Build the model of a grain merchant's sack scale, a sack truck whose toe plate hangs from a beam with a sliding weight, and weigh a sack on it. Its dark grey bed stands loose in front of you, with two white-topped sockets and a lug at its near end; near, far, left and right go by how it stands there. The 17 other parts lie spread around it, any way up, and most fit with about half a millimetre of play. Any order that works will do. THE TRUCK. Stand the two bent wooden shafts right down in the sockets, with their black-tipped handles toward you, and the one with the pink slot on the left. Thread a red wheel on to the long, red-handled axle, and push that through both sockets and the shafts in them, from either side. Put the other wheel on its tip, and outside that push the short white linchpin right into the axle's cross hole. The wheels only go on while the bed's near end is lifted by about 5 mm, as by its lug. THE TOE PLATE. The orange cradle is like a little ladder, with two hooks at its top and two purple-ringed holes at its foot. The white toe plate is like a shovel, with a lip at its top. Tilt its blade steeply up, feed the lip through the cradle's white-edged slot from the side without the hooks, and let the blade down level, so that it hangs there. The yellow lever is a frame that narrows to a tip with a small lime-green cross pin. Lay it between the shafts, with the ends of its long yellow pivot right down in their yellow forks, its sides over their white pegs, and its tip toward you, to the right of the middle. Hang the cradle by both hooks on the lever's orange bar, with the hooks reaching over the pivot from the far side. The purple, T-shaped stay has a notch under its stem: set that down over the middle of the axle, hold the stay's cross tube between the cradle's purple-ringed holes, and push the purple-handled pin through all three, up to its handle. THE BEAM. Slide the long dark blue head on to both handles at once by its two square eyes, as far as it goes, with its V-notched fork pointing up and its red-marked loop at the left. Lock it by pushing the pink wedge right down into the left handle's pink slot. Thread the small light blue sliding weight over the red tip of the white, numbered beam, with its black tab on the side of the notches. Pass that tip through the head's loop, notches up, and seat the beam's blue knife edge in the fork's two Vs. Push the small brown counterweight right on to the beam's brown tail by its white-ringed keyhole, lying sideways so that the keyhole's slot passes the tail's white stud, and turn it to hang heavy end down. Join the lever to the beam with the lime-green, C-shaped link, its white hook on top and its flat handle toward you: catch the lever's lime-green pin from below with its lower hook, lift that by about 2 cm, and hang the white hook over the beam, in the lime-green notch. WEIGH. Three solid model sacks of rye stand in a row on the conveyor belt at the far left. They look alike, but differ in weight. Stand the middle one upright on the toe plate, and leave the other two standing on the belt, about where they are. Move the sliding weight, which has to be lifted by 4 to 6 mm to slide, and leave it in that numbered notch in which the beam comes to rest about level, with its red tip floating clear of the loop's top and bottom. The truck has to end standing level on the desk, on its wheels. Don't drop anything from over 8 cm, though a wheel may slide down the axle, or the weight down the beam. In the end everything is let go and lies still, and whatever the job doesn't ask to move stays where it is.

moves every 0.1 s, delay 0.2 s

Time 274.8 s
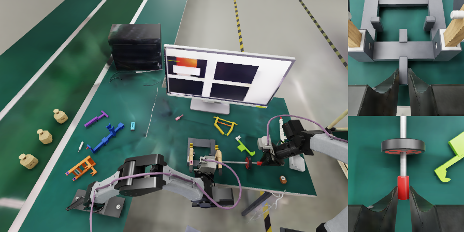C553 R599712341436577499503504600016 L533717330508543590600500491012

R504497492
R504498492
R504498492
R504498492
R504498495
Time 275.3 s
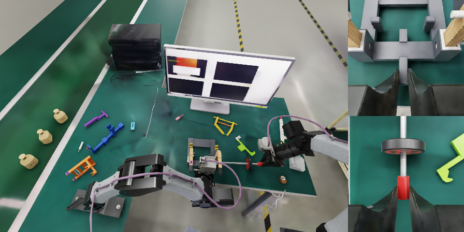C553 R599711340436577499503504600016 L533717330508543590600500491012

R506500498
R505500499
R505501500
R504501500
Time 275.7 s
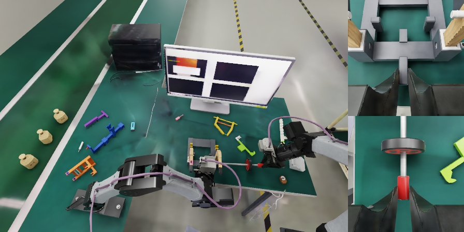C553 R599711339436577499503504600016 L533717330508543590600500491012

R503501500
R502501501
R502501501
R502501501
R502501501
R502501501
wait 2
R501502500499501501490
